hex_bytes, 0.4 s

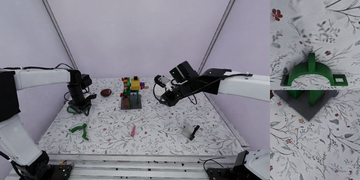R 145 401 369, -38 83 42, 71 -2 70, 48. L -315 496 353, -3 98 -19, 94 -4 -33, 51. Camera 598, -1 67 74, 100 2 0

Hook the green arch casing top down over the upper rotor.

8008008008008008007B57CF7E682785478080E756
